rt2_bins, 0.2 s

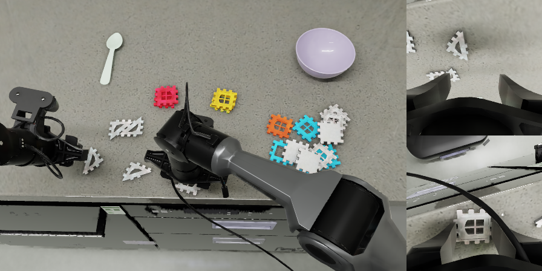R 252 48 14, 5 7 -100, 26 96 8, 47. L 288 299 90, 43 -13 -89, 19 98 -5, 62. Camera 4 -5 715, 45 4 -89, 2 -100 -3

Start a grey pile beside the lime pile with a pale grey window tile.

0 128 127 128 127 127 128 250 128 128 128 128 128 128 69
